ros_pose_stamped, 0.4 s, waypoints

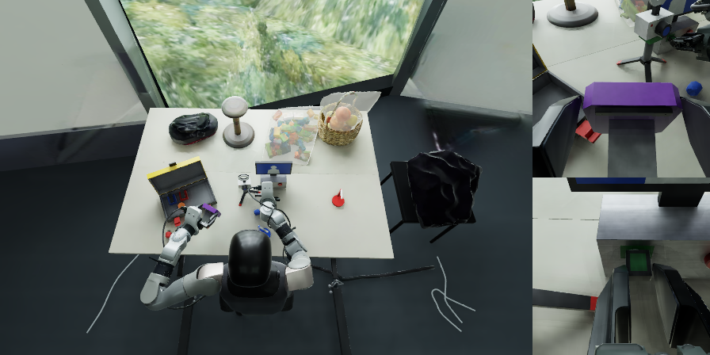R 423 -33 42, 89 3 -45, 3 -100 0, 16. L 269 194 154, 81 -47 -34, -50 -87 1, 68. Camera -144 -41 1193, 47 1 -88, 1 -100 0
right_pose: {position: {x: 0.4232, y: -0.0328, z: 0.0418}, orientation: {x: -0.852, y: -0.014, z: -0.523, w: 0.008}}
right_gripper: {position: 0.0162}
left_pose: {position: {x: 0.2689, y: 0.1943, z: 0.1537}, orientation: {x: 0.793, y: -0.208, z: 0.552, w: 0.152}}
left_gripper: {position: 0.0677}

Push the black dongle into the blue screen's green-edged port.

right_pose: {position: {x: 0.4229, y: -0.0330, z: 0.0418}, orientation: {x: -0.851, y: -0.012, z: -0.525, w: 0.012}}
right_gripper: {position: 0.0375}
left_pose: {position: {x: 0.2693, y: 0.1940, z: 0.1546}, orientation: {x: 0.793, y: -0.211, z: 0.552, w: 0.150}}
left_gripper: {position: 0.0267}
